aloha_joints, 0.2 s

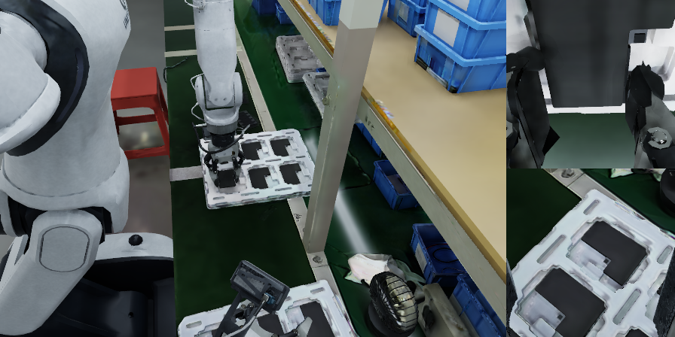R joints -147 -26 122 -98 -52 -39 -22, 317 -389 174, 67 64 -38, 69 -72 0, 81. L joints -23 -104 75 -101 164 -1 -2, 287 63 35, 0 -19 -98, 100 0 0, 40. Camera 218 -654 726, 14 73 -67, 98 -19 0
[-0.399, -1.812, 1.312, -1.758, 2.866, -0.014, -0.035, 0.34, -2.570, -0.446, 2.132, -1.715, -0.902, -0.687, -0.382, 0.68]

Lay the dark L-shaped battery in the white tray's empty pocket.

[-0.378, -1.816, 1.318, -1.743, 2.867, -0.018, -0.035, 0.00, -2.570, -0.446, 2.132, -1.715, -0.902, -0.687, -0.382, 0.67]
